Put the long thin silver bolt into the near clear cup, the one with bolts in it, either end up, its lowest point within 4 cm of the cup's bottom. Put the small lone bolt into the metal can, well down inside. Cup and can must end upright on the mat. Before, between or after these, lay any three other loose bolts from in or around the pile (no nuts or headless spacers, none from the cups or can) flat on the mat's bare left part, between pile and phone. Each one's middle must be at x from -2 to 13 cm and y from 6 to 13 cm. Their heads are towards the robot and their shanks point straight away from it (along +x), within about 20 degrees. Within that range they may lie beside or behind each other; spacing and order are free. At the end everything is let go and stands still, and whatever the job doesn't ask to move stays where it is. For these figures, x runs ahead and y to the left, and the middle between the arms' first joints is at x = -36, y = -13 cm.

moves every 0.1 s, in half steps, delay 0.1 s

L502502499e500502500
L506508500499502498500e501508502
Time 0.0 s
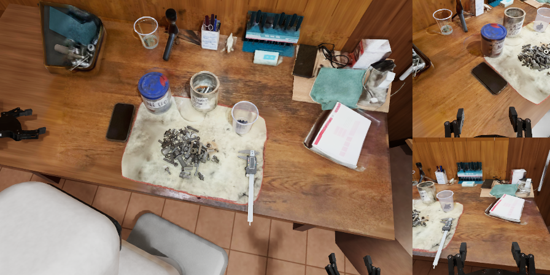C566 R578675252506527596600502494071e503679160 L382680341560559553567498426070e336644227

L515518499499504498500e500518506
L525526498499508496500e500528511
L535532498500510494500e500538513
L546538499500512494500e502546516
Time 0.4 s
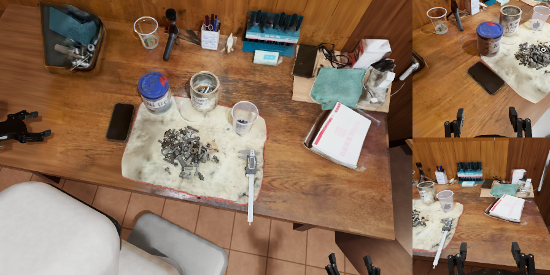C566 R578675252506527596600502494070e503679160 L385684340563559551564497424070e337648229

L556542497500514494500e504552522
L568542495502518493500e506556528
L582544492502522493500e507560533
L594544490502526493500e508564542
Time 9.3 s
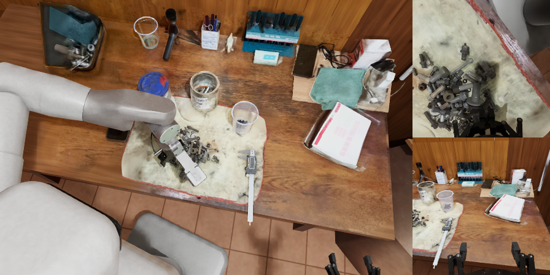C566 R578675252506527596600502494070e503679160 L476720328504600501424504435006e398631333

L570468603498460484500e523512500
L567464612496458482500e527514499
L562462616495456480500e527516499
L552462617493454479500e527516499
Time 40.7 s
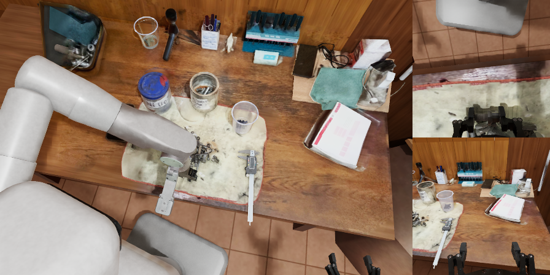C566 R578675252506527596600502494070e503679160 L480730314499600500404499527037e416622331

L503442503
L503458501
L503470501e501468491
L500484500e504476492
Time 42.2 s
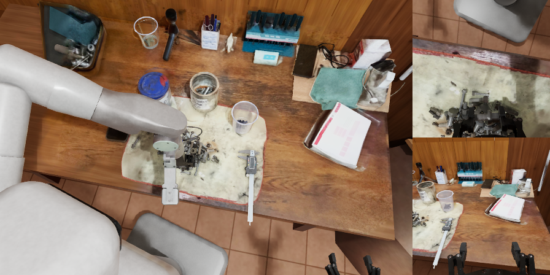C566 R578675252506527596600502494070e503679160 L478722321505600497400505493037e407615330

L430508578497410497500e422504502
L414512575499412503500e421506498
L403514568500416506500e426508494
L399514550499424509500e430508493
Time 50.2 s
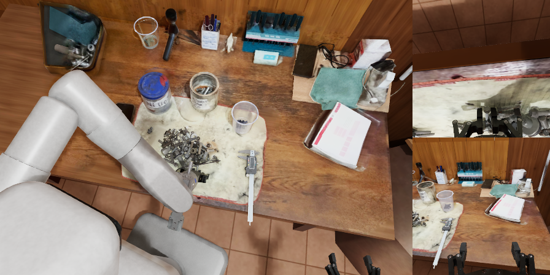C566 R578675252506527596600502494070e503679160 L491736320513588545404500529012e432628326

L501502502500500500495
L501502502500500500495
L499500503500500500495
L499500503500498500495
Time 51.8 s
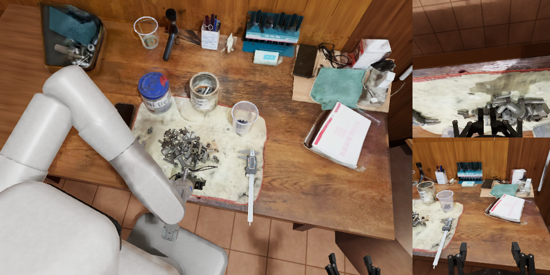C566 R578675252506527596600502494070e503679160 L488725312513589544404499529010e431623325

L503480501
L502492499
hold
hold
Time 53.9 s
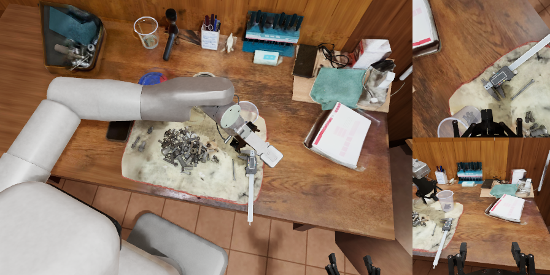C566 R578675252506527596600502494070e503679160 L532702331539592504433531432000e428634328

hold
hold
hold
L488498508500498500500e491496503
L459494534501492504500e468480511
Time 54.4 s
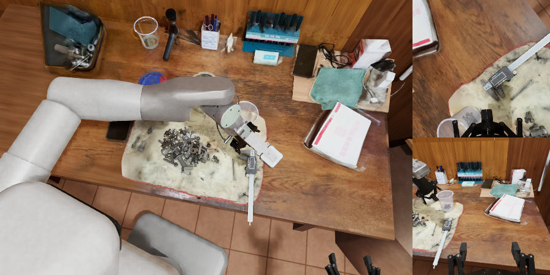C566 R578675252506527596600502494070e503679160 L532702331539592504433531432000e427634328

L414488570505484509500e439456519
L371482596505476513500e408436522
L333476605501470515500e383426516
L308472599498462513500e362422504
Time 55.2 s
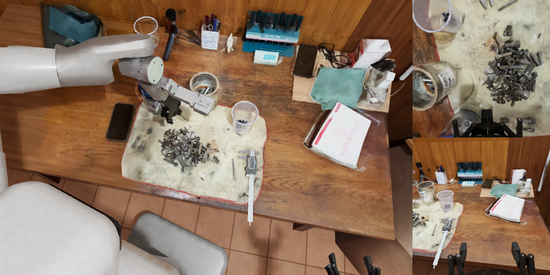C566 R578675252506527596600502494070e503679160 L474696355523597507464515408000e387613329

L381488468477466495500e390486454
L418492465483474493500e418496461
L455496475490486495500e450500473
L480498490495496498500e479500488
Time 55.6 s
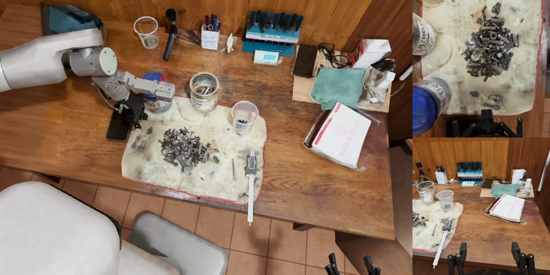C566 R578675252506527596600502494070e503679160 L453694349525597497485501401000e367610321

L495498498
hold
hold
hold
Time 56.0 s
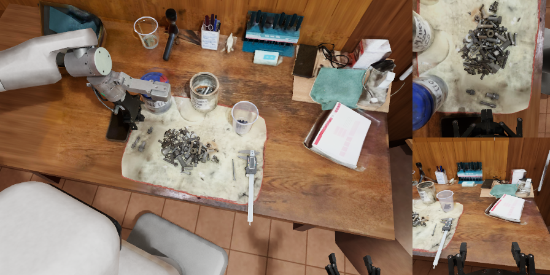C566 R578675252506527596600502494070e503679161 L451694348526597496486500401000e365610320

R499502503e501502502
R498508513499498496500e506504504
R495514529499494492500e512510511
R491520546498488488500e520516516
R487524560498486484500e527520522
R483526572499482479500e531524527
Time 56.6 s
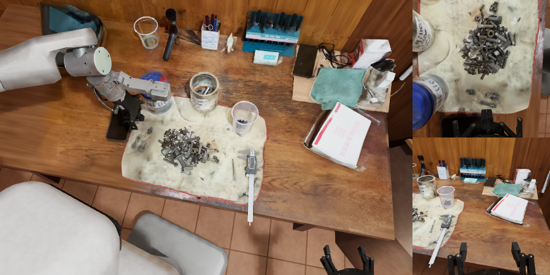C566 R576679258503528596600495499070e506681163 L451694348526597496486500401000e365610320

R476528583498478475500e537526532
R468526596498476471500e541528539
R459524606501472466500e544528542
R446520612501466461500e548526547
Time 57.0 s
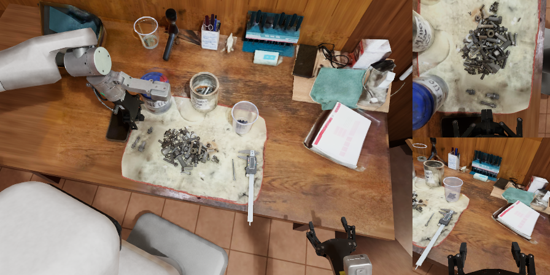C566 R571686275494531595596476514070e513686169 L451694348526597496486500401000e365610320

R439518615502464457500e554524551
R428512614502460451500e555520555
R416510612502458446500e557516559
R409506608505454443500e558512562
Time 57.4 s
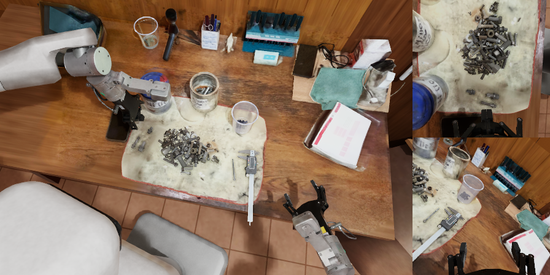C566 R558691297481537591576447537070e523690179 L451694348526597496486500401000e365610320

R402506600509450440500e558508562
R400508588509448435500e560502564
R397512574508448433500e560496562
R401518562508446432500e560490562
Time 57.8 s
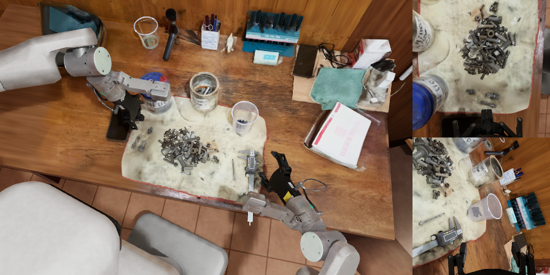C566 R538695315469545584529421554070e534691190 L451694348526597496486500401000e365610320

R407524548507446430500e557484560
R419532535505446430500e555480559
R427538521505446430500e553476555
R445542513504446433500e550472550
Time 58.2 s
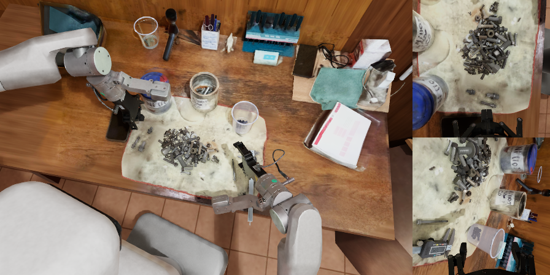C566 R520702324465559572467420550070e544689201 L451694348526597496486500401000e365610320

R460548501500448434500e546470547
R480550497501452436500e542468542
R492548490500456439500e540466535
R506548487497460442500e535466532
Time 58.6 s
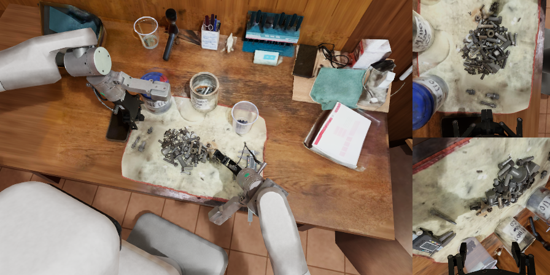C566 R513713323472574561420447528070e553683210 L451694348526597496486500401000e365610320

R516544486496464446500e531468529
R525538487496468453500e528470524
R529532486494474460500e524472519
R530526488494480464500e519476517
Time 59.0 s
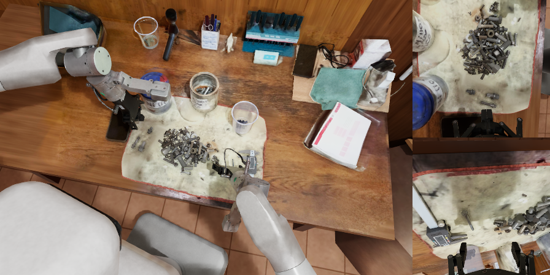C566 R517723319489584552401484505070e559677215 L451694348526597496486500401000e365610320

R528518490496484470500e515482512
R523512494497488480500e511486507
R514506497498492488500e508490504
R508504499500498494500e503496501
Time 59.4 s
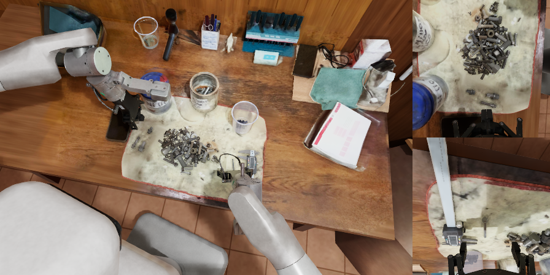C566 R520726318497587550400498496070e561674217 L451694348526597496486500401000e365610320

R504500501
hold
hold
hold
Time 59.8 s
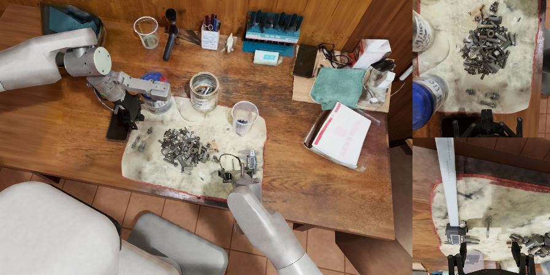C566 R521726318498587550400500496070e561674217 L451694348526597496486500401000e365610320

R499504498498500501495
R499506498498500501495
R501510502500500500493
R501512502500500500493e513482506
R498516501500500500493e515478507
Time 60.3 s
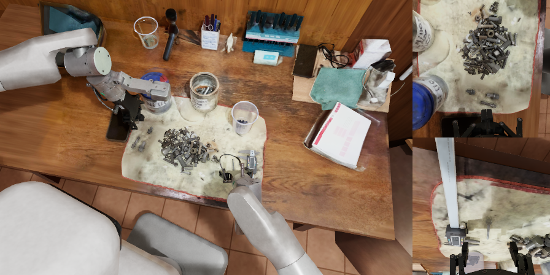C566 R520728318497587550400499496062e562673218 L451694348526597496486500401000e365610320

R508510504501500497493
R506510506500500500493
R504514505500500500493
R503516503500500500493
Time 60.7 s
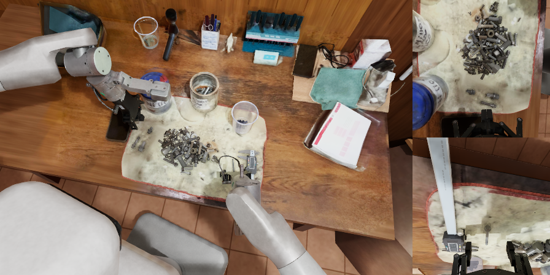C566 R521730318498587550400500496054e563671218 L451694348526597496486500401000e365610320

R498520501500500500493
R500526500500500500493
R497528499498500501493e504496505
R499524498498500501493e504494505
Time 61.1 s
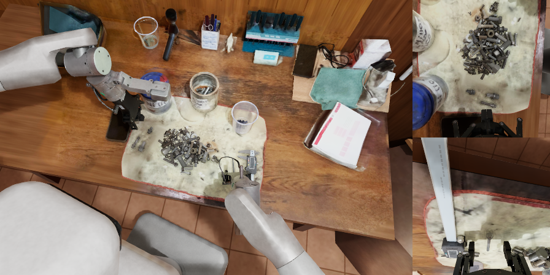C566 R521734318498587550400500496045e563672218 L451694348526597496486500401000e365610320

R503512503500500500493
R504508501500500500493
R504508499500500500493
R501508497498500501493
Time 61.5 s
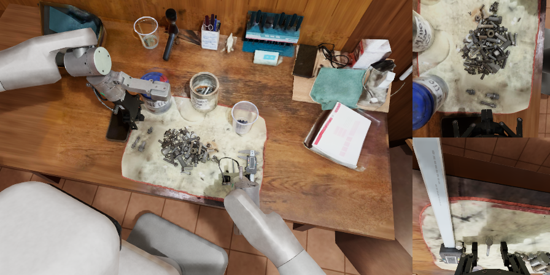C566 R521735319498586551400500495035e563671219 L451694348526597496486500401000e365610320

R501506496498500501493
R499506496498500501493
R499506496498500501493
R499506496498500501493
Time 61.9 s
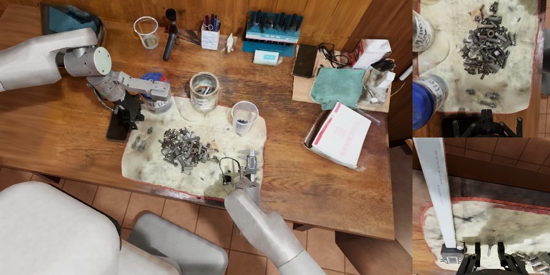C566 R522735319498586551400500496026e563671219 L451694348526597496486500401000e365610320

R497506497498500501493
R497504497498500501493
R497504497498500501493
R499504496500500500493
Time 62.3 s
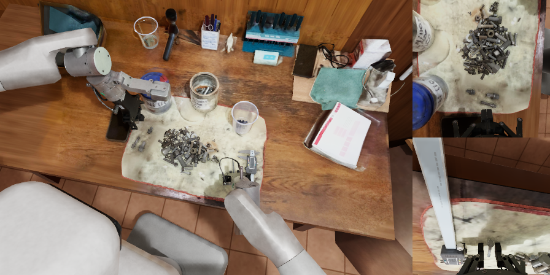C566 R521736319498587550400500496015e563671219 L451694348526597496486500401000e365610320

R499502498500500500494
R497502499500500500495
R497502499500500500495
R500500500500500500495
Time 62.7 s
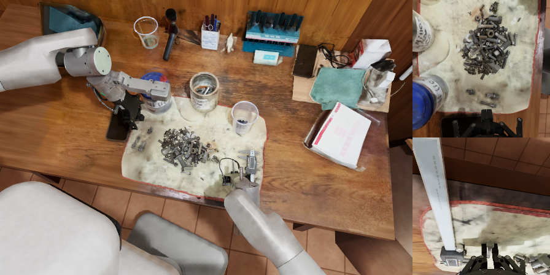C566 R521736319498587550400500496007e563671219 L451694348526597496486500401000e365610320

R500498500500500500495
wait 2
R503498501500500500506
R503490501
R501484502
R503464503
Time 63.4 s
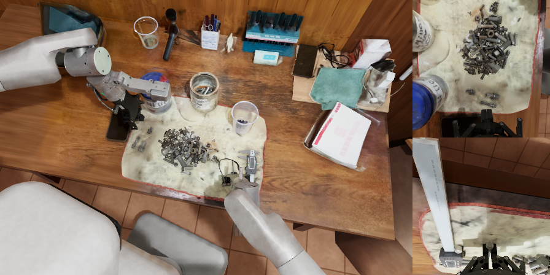C566 R521736318497587549400499496004e563671219 L451694348526597496486500401000e365610320

R505446507
R505438509
R503438509
R505452507e514474510
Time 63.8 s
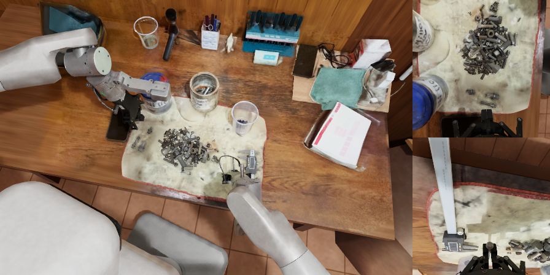C566 R521727317497587548400499496005e564669219 L451694348526597496486500401000e365610320

R505464509e514474510
R509480507
R505488507
R501494504
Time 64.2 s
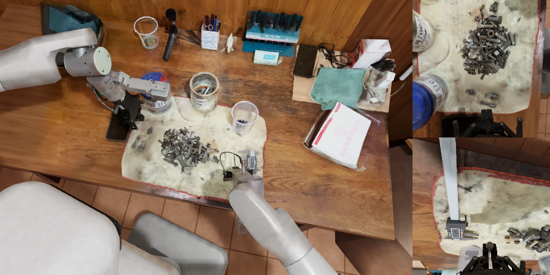C566 R521722318497587549400499496005e566666220 L451694348526597496486500401000e365610320

R501496504
R501496504
R501496504
R501496504
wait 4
R499498503e500500500
R493494509503506508500e499502503
R483490519504512518500e498504505
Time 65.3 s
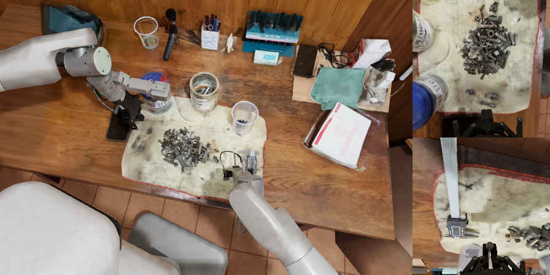C566 R521721319497586550400499496005e566666221 L451694348526597496486500401000e365610320

R476486529503516527500e495506510
R471480538503522533500e495508515
R471468550508528540500e493508517
R473460561508532546500e491510518
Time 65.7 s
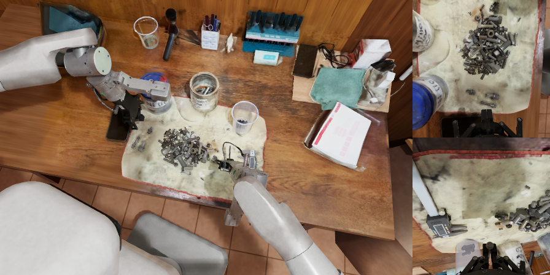C566 R515717325486583554403478510005e565667223 L451694348526597496486500401000e365610320

R476452566507538550500e490510520
R483444574507542555500e489512523
R491438577506546559500e487512524
R503434582503550563500e488512525
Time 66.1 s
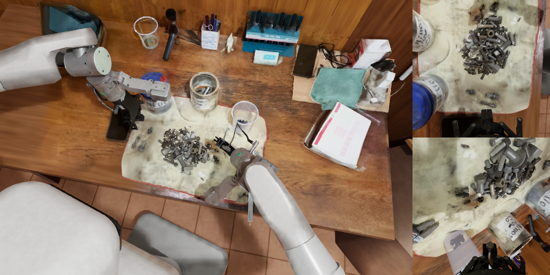C566 R511707339473572564425443533004e563669226 L451694348526597496486500401000e365610320

R514434582502552565500e487510528
R528436581500554566500e484510527
R540444573495556565500e484512527
R547454566491556565500e482510527
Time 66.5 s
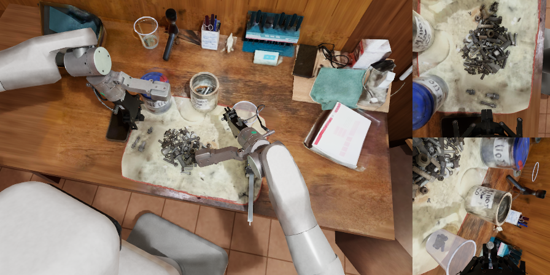C566 R514694354469558575476419553004e561671231 L451694348526597496486500401000e365610320

R550466559487554566500e482510527
R551478550485552565500e482508527
R549490538481550562500e483508525
R543500527476546559500e483508525
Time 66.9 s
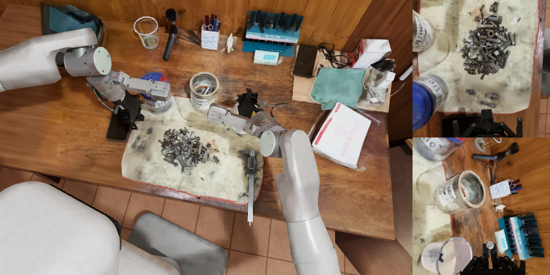C566 R525688365474553581536428559004e557673237 L451694348526597496486500401000e365610320

R534510520473542556500e483506525
R525514512474536554500e483506523
R514518504475530549500e484506520
R506522498475526545500e485506518
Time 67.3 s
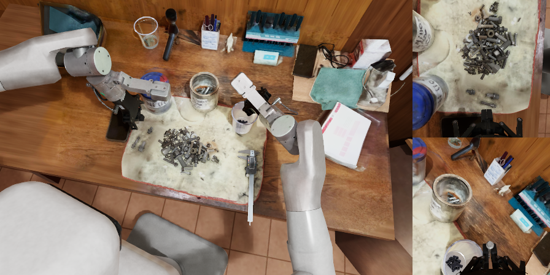C566 R531690368475558578575461553004e554674241 L451694348526597496486500401000e365610320

R499520496475522538500e487504517
R494516494478516533500e488502515
R492510494484512527500e491502512
R494508496488508519500e494502508
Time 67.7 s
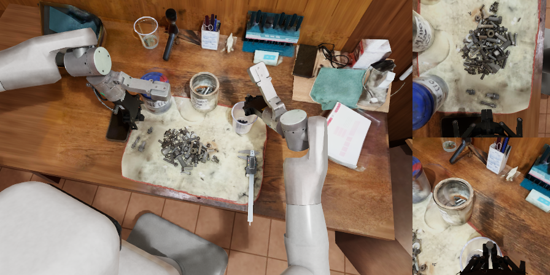C566 R531694366470563571589491545004e552674244 L451694348526597496486500401000e365610320

R495506498493504511500e496502506
R496502499498502505500e497500503
hold
hold
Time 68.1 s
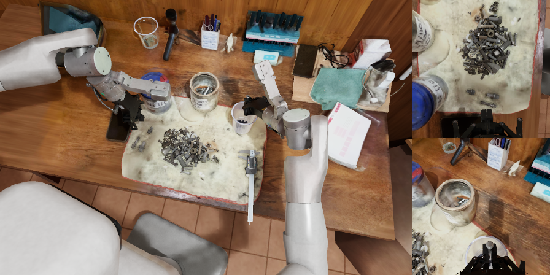C566 R530695366468564570591499542005e551675245 L451694348526597496486500401000e365610320

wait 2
R498504501
R500508500
R500518500
R501526497
R501530497
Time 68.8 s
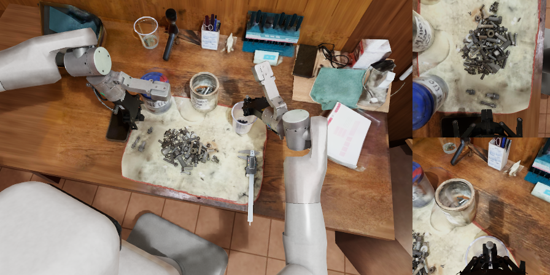C566 R530697366467564570590500543005e551675244 L451694348526597496486500401000e365610320

R501532497
R501532497
R501534497
R502534499
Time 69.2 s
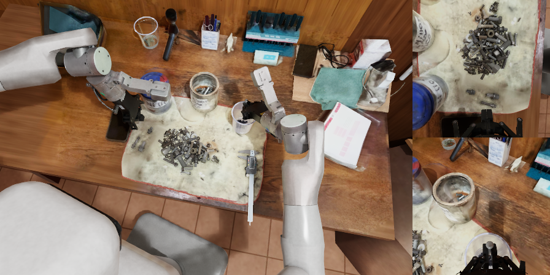C566 R530702366467564570590500543005e550677243 L451694348526597496486500401000e365610320

R501534497
R501532497
R501532497
R501532497
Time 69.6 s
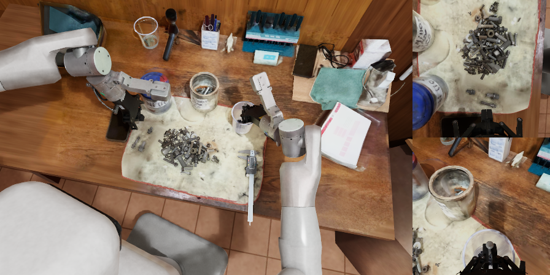C566 R530707366467564570590500543005e549678242 L451694348526597496486500401000e365610320

R501532497
R501532497
R501532497
R499524498
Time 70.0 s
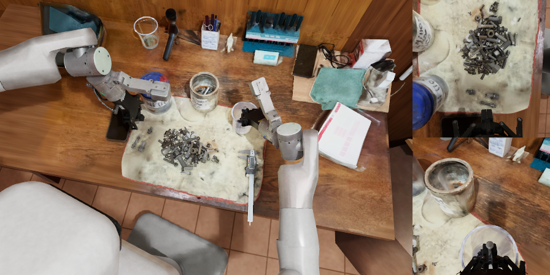C566 R530713365467564570590500543005e548680241 L451694348526597496486500401000e365610320

R500518500
R500510500500500500516
R502506499500500500516
R502504499500500500512
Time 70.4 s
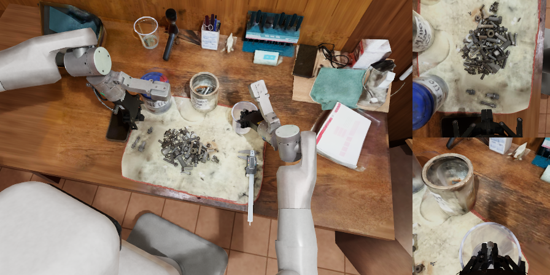C566 R530715365467564570590500543013e548680241 L451694348526597496486500401000e365610320

hold
hold
hold
hold
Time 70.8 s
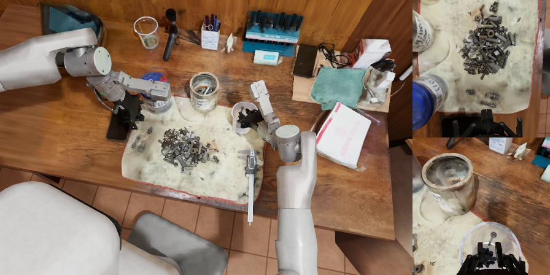C566 R530715365467564570590500543020e548680241 L451694348526597496486500401000e365610320

R502490499
R502476499
R501450502500500500540
R501432504502500499540
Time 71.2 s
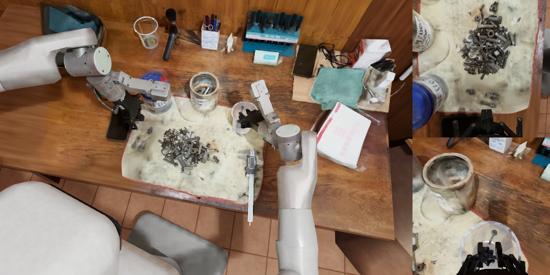C566 R530713365467565569591501542031e548680241 L451694348526597496486500401000e365610320

R501436504502498499539
R501452502502498499519
R503472503502500499508
R501486502
